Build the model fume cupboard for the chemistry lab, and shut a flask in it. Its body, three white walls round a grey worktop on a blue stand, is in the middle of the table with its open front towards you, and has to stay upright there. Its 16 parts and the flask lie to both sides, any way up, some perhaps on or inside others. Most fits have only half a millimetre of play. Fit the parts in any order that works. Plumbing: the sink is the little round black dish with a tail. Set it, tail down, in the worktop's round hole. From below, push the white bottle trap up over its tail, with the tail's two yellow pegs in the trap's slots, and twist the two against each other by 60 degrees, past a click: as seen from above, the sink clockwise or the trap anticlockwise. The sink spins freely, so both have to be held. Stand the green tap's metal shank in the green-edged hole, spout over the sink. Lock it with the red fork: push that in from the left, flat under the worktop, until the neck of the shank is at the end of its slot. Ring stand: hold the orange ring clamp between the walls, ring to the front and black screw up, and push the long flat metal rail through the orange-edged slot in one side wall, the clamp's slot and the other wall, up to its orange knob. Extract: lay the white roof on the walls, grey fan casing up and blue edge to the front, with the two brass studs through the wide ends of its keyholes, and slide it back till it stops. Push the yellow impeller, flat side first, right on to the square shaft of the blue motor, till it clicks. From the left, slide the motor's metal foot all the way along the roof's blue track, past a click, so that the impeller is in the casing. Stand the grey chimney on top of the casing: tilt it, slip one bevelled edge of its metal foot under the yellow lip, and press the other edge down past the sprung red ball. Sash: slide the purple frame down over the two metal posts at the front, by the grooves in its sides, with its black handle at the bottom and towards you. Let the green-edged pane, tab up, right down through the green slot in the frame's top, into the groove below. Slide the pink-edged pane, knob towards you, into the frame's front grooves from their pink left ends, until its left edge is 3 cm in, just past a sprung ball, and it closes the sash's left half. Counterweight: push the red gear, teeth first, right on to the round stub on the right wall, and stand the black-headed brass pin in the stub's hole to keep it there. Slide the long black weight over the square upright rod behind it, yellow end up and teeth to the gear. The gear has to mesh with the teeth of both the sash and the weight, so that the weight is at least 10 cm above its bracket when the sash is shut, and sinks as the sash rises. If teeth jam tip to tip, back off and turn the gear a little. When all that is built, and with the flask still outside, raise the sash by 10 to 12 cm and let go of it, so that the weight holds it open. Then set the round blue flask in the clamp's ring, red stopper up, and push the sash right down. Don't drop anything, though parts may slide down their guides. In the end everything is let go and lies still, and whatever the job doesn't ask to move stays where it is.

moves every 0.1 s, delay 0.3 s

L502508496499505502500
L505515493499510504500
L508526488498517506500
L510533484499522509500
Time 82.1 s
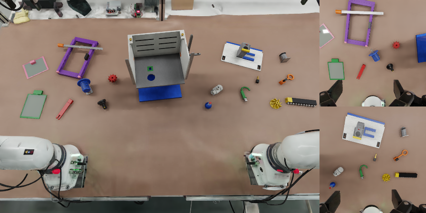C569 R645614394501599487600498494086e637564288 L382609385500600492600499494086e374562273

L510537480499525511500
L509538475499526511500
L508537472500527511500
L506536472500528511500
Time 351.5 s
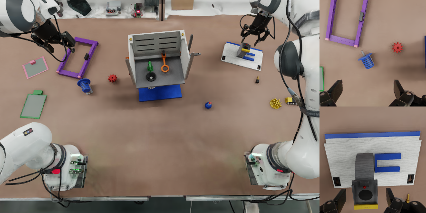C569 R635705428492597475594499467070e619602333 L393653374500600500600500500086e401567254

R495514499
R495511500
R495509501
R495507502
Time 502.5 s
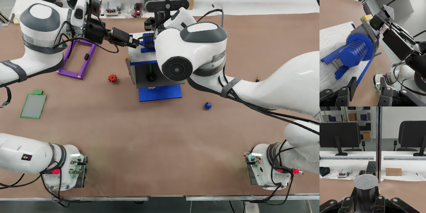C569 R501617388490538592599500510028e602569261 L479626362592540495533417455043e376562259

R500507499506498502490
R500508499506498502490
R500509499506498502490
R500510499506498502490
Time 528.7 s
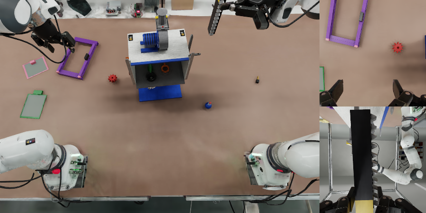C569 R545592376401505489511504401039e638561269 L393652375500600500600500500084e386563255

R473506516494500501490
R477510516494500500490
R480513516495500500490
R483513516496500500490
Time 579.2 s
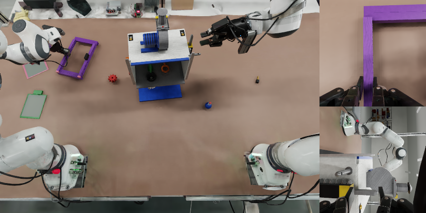C569 R542637379404514478486401496044e630566293 L347726431508596526596500473017e352590323

L536428466497524514490
L536428464498524515490
L534429464499524516490
L532431465500523517490
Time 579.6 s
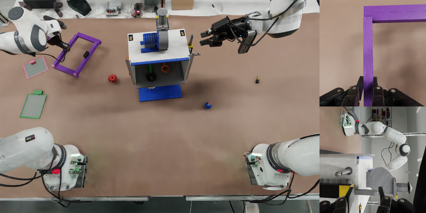C569 R542637379404514478486401496044e630566293 L356708427504597522590507456017e358580314

L532432467502522517490
L532432469503522517490
L532431470504521517490
L532431470505521518490
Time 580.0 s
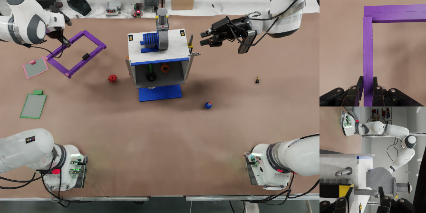C569 R542637379404514478486401496044e630566293 L367690420496598521577516439017e366570301

L532430471507520518490
L532429471509520518490
L531429472511519517490
L531429472512518517490
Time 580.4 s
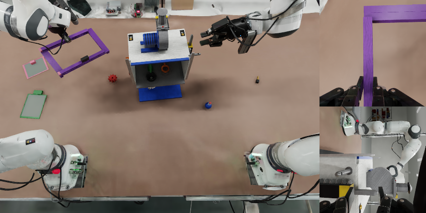C569 R542637379404514478486401496044e630566293 L379672412485596525560529425017e375564285

L530428472513518517490
L531428473514518516490
L532427473516517515490
L532427474517517514490
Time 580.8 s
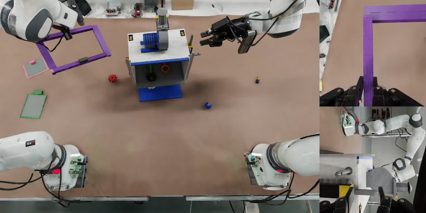C569 R542637379404514478486401496044e630566293 L391653404477590537540544420017e382562266

L532426474519516513490
L533426474520516512490
L532425474522516511490e494522439
L531424474522516509490e490523442
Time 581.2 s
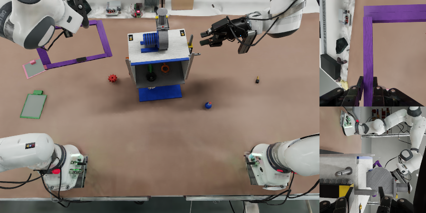C569 R542637379404514478486401496044e630566293 L403631395472579555518561423017e385565246

L526423471522515507490
L521421469521514505490
L511420465519513504490
L503419462517512504490
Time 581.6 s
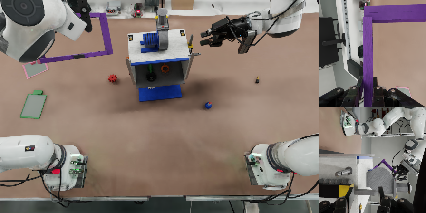C569 R542637379404514478486401496044e630566293 L414612387474564572503575434017e384571230

L497419460516511503490
L493421458514510502490
L497424455514510501490
L503427453514510500490
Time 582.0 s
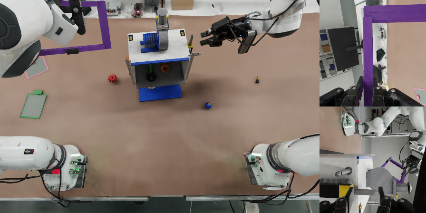C569 R542637379404514478486401496044e630566293 L418593379480553583495584445017e380577218

L519443460513509499490
L531459467512509499490
L540472474511508498490
L533482485508506498490
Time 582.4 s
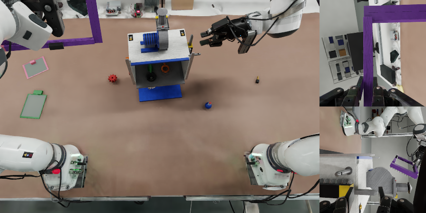C569 R542637379404514478486401496044e630566293 L417574366487541590491590457017e372585208

L537489490508506497490
L540493493508506496490
L546496493509506496490e511501499
L537495496507505496490e510501499
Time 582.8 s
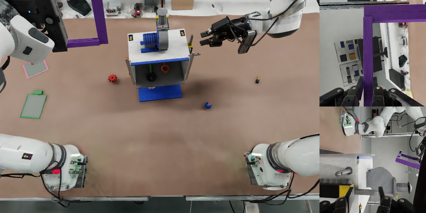C569 R542637379404514478486401496044e630566293 L427568357492534594489593466017e370590203

L537495497508504497490
L538494498509504497490
L543494498510505496490
L535493500509504497490
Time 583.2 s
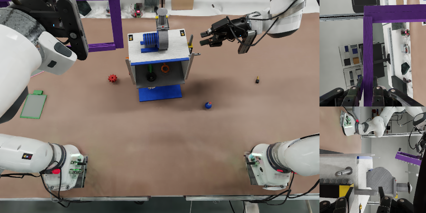C569 R542637379404514478486401496044e630566293 L440571354497530595490595470017e373591203

L536493499509504497490
L537492498509504497490
L543492496509505496490
L535489497509504497490
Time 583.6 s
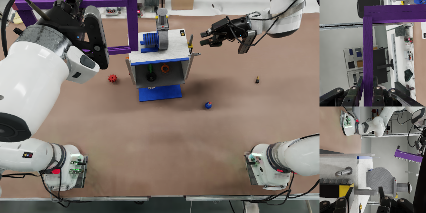C569 R542637379404514478486401496044e630566293 L450574353500526597491596474017e377592202

L537487496509504497490
L540485495510504497490
L546485493511504496490
L538483494510504496490
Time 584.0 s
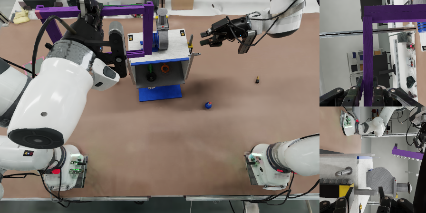C569 R542637379404514478486401496044e630566293 L461579351504522597492597478017e382593202

L539483494510504496490e529512499
L540482494511504496490
L545483492511504496490
L537481494511504496490
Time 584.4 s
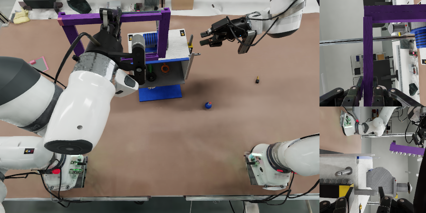C569 R542637379404514478486401496044e630566293 L473582349507517598494598483017e389595201

L539481493511504496490
L541481493512504496490
L547482491512504496490
L547486496512504496490
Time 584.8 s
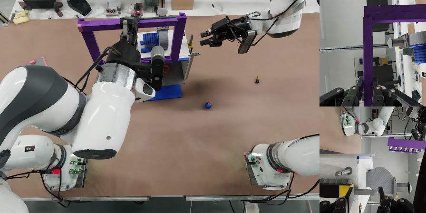C569 R542637379404514478486401496044e630566293 L483585347510514599495599487017e395598201

L543489502511504496490
L530486504510504496490
L518486510508503496490
L509485512507503496490
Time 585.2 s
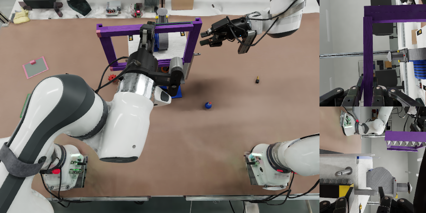C569 R542637379404514478486401496044e630566293 L495588346513508599496600492017e403602202

L506485512506503496490
L505484509506503497490
L504484507506503497490
L504484505506502497490
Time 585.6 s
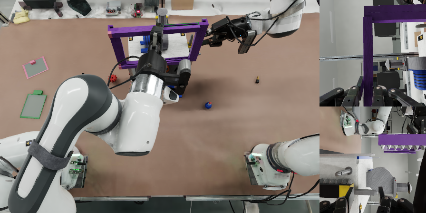C569 R542637379404514478486401496044e630566293 L499592350514505599497600495017e411606203

L504484503506503497490
L503484503506503497490
L503484503506503497490
L502484503506503496490
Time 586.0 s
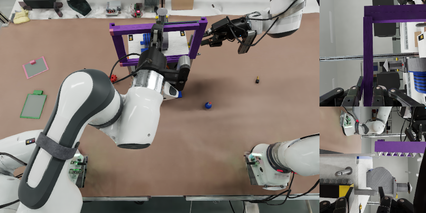C569 R542637379404514478486401496044e630566293 L499594354514505599497600495017e414606205

L503483502506502497490
L503482500505502497490
L503482498505502498490
L504482497505503498490
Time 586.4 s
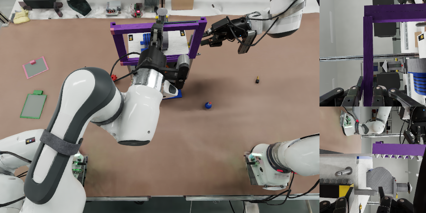C569 R542637379404514478486401496044e630566293 L499595355514505599497600495017e415607205

L504482497505503498490
L504482497505503498490
L502482498505502498490
L500484498504501498490
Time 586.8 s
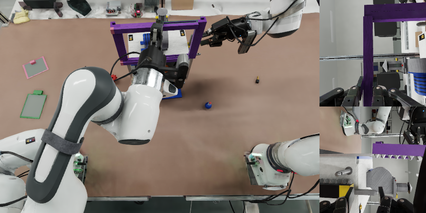C569 R542637379404514478486401496044e630566293 L499595356514504599498600496017e416608205

L500488498503500498490
L500494498
hold
hold
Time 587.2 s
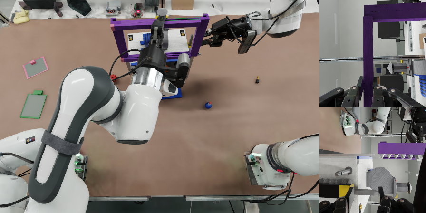C569 R542637379404514478486401496044e630566293 L500591355516500599499600500017e417610205

L500501502
L499502502
L500502502
L500502501
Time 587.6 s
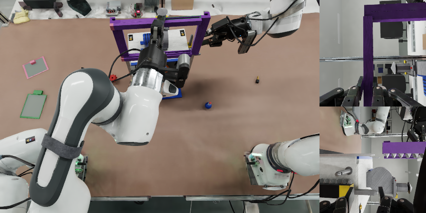C569 R542637379404514478486401496044e630566293 L500590355516499599500600501017e417611205

L501502501
L501502500
L501502500
L501502500
L500504501500499499490
L499507502501498499490
L499509502
L499509502502498500490
L498508501503498500490
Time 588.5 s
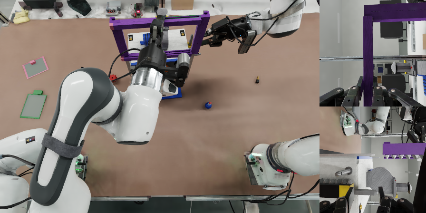C569 R542637379404514478486401496044e630566293 L500591355516499599500600501017e418611205

L497506500503498500490
L496503499503498500490
L496500498503498500490
L496498498503498500490
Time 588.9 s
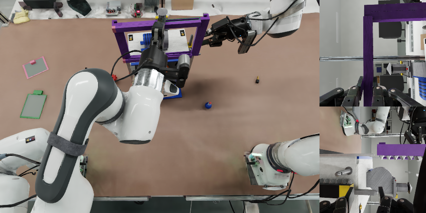C569 R542637379404514478486401496044e630566293 L501594356515500599501600500017e419612205

L496498498503498500490
L496498498503498500490
L496498498503498500490
L497499499
L498499499
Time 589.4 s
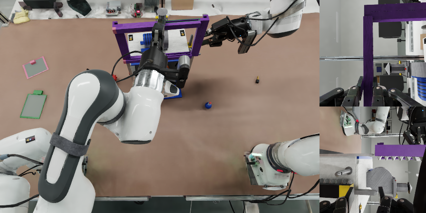C569 R542637379404514478486401496044e630566293 L500595356515499599501600501017e419613205

hold
hold
hold
hold
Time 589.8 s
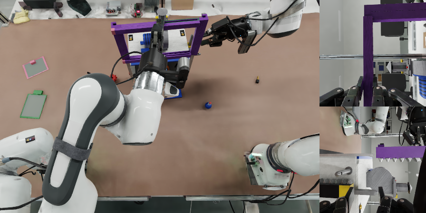C569 R542637379404514478486401496044e630566293 L500594355513497599501600503017e420616204

hold
L501502501
L501503501
L501504501
L501505501
L501506500
L501507500
L501507500
L502507500
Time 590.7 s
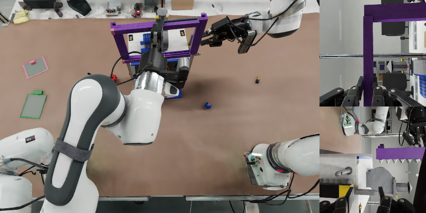C569 R542637379403514478486401496044e630566293 L499595356513496599501600504017e420617204

L502506499
L502506499
L501506499
L501507499
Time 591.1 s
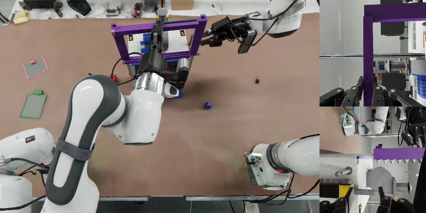C569 R542637379403514478486401496044e630566293 L499596356513497599501600503017e420617204

L501508499
L501510499
L501512499
L500513499
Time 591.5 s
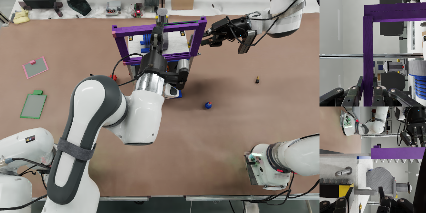C569 R542637379403514478486401496044e630566293 L500597356513497599501600502017e420617204

L500509498
L500505498
L500501498
L500500498
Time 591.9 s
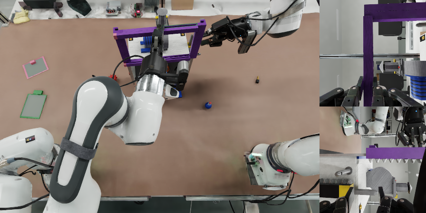C569 R542637379403514478486401496044e630566293 L500600356513499599501600501017e420617204

L500500498
L500500498
L500500498
hold
hold
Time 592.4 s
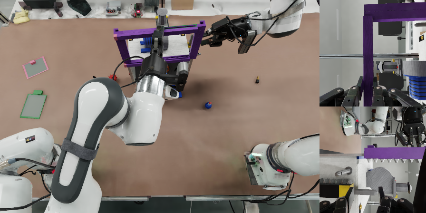C569 R542637379403514478486401496044e630566293 L500601356513498599501600502017e421618204

hold
hold
hold
hold
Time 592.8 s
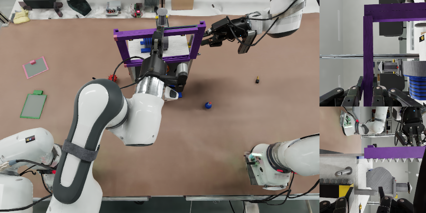C569 R542637379403514478486401496044e630566293 L500601356513497599501600503017e421620203

hold
L500504501
L500508501
L500512501
L500515501
L500516500499499500514
L500515500500499500505
L500518499500499500508
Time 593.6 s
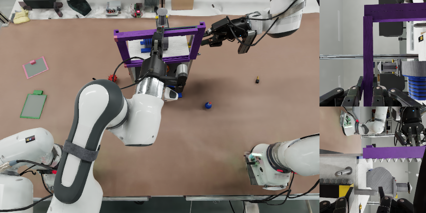C569 R542637379403514478486401496044e630566293 L500602356514497599501600503017e421620203

L501522497
L502528495
L502535492
L501539492
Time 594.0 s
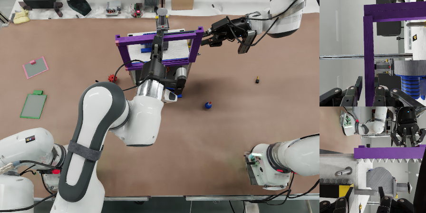C569 R542637379403514478486401496044e630566293 L499608356513498599499600502025e421623203

L501541492
L501540492
L501539492
L501539492
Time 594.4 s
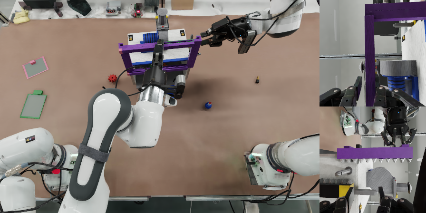C569 R542637379403514478486401496044e630566293 L500618356512499599499600501025e422627202

L502537492
L502527492e495513495
L502523492e495510495
L502520492
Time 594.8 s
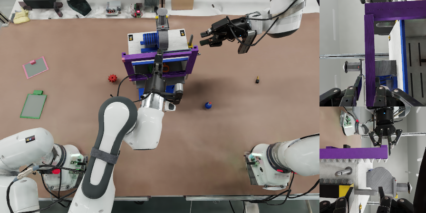C569 R542637379403514478486401496044e630566293 L499632356512499599499600501025e423636201

L502520492
L502516492
L503514492
L503511491
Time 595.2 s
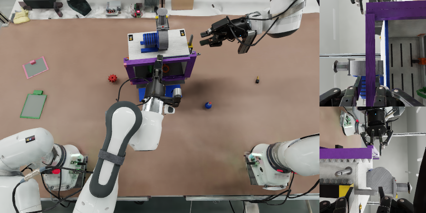C569 R542637379403514478486401496044e630566293 L499638356512498599501600502025e423640201

L503514492e494498496
L503514492e494495496
L503517492
L503520492
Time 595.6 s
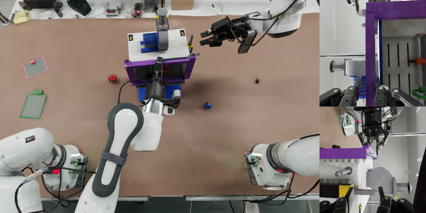C569 R542637379403514478486401496044e630566293 L499640356512497599501600503024e423642201

L503523492
L503523492
L503523492
L503523492e495490497
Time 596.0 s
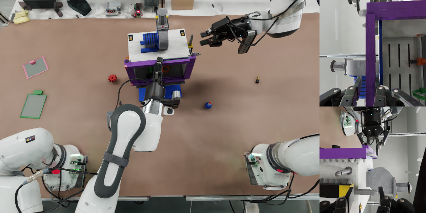C569 R542637379403514478486401496044e630566293 L499640356512496599501600504024e423642201

L503523492e495489497
L503522493497501500500
L503517494497500500500
L503502494
